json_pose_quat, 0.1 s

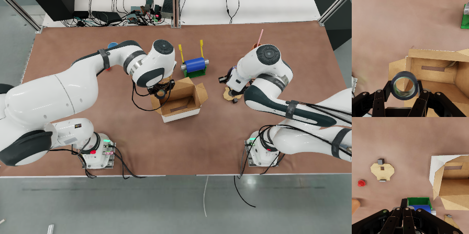R 279 -249 299, 28 7 -96, -23 97 0, 1. L 232 100 267, 0 14 -99, 31 -94 -13, 57. Camera -151 9 1051, 30 1 -95, -1 -100 -1
{"right": {"position": [0.279, -0.249, 0.299], "rotation": [0.142, -0.115, 0.983, 0.019], "gripper": 0.001}, "left": {"position": [0.232, 0.100, 0.267], "rotation": [0.068, -0.985, -0.156, -0.010], "gripper": 0.057}}

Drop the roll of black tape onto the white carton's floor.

{"right": {"rotation": [0.143, -0.116, 0.983, 0.019]}, "left": {"position": [0.216, 0.066, 0.270], "rotation": [0.068, -0.988, -0.135, 0.007], "gripper": 0.018}}
